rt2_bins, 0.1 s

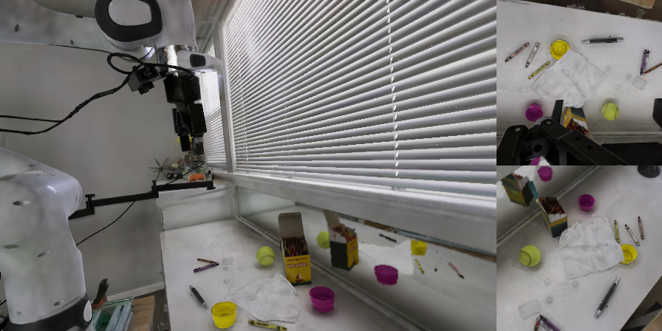R 286 45 402, 6 15 -99, -26 96 13, 88. Camera 266 -526 389, 25 97 -5, 96 -26 -9

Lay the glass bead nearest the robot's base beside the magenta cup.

0 131 135 109 127 130 119 0
